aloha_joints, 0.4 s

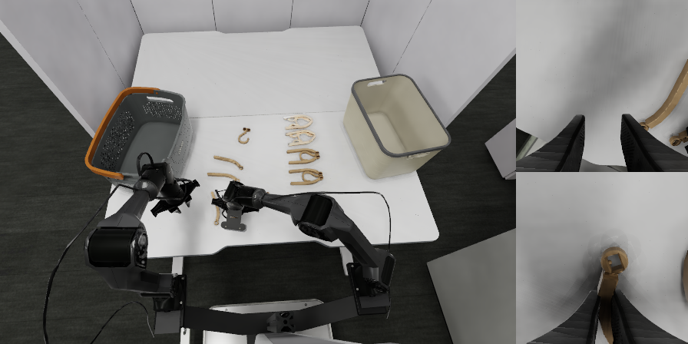R joints 59 136 -101 -8 54 -102, 263 102 16, 16 5 -99, 20 98 8, 10. L joints -3 88 -51 -6 58 -38, 249 272 111, -3 -7 -100, 57 -82 4, 28. Camera -117 46 993, 48 -3 -88, -6 -100 0
[-0.061, 1.537, -0.883, -0.107, 1.011, -0.658, 0.28, 1.038, 2.374, -1.759, -0.147, 0.940, -1.785, 0.10]

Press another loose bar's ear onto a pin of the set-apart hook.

[-0.061, 1.537, -0.883, -0.107, 1.011, -0.658, 0.28, 1.021, 2.310, -1.789, -0.139, 1.034, -1.802, 0.00]
